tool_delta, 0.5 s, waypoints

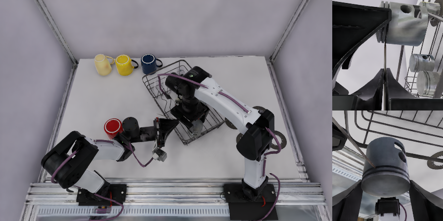R 91 761 379, 2 100 -1, 72 -1 69, 58. L 16 769 391, 99 2 11, 0 99 -12, 1. Camera 954, -3 86 51, 100 3 0

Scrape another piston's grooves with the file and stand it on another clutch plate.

R502506498500501507459 L502499501501502500499
